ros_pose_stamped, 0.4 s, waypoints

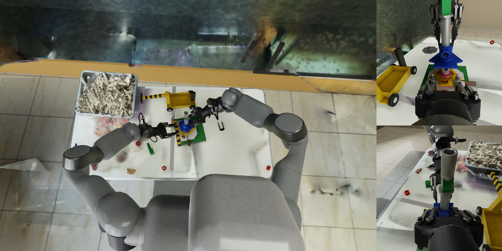R 490 59 172, -22 68 -70, 95 30 0, 33. L 473 115 93, 29 -81 -51, -94 -33 0, 42. Camera 70 47 1388, 32 0 -95, 5 -100 1
right_pose: {position: {x: 0.4903, y: 0.0585, z: 0.1716}, orientation: {x: -0.543, y: -0.745, z: -0.230, w: 0.313}}
right_gripper: {position: 0.0329}
left_pose: {position: {x: 0.4725, y: 0.1147, z: 0.0931}, orientation: {x: 0.708, y: -0.501, z: 0.407, w: 0.286}}
left_gripper: {position: 0.0418}

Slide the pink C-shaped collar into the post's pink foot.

right_pose: {position: {x: 0.4907, y: 0.0593, z: 0.1563}, orientation: {x: -0.545, y: -0.746, z: -0.228, w: 0.308}}
right_gripper: {position: 0.0000}
left_pose: {position: {x: 0.4463, y: 0.1559, z: 0.1062}, orientation: {x: 0.751, y: -0.490, z: 0.366, w: 0.248}}
left_gripper: {position: 0.0402}
